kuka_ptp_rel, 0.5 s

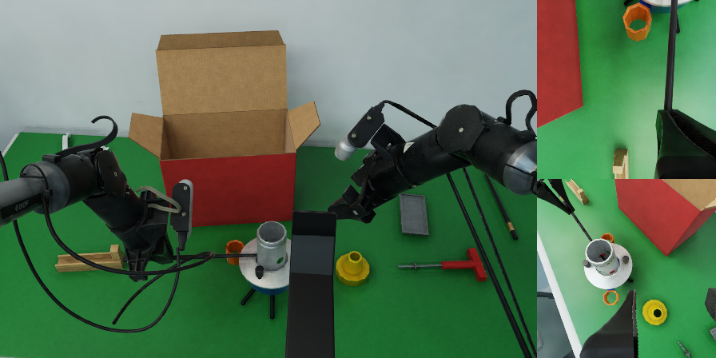R joints 21 87 -67 33 48 -56, 323 -87 212, 31 54 -79, 87 -50 0, 72. L joints -9 85 -49 -19 47 88, 272 197 109, 16 -27 -95, -99 -7 -15, 6. Camera -196 11 752, 71 3 -70, 5 -100 0

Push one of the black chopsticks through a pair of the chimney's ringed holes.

R: GRIP(72.8)
L: PTP_REL {A1 -2.40, A2 0.17, A3 -0.24, A4 0.63, A5 -0.59, A6 -2.73}
L: GRIP(0.0)
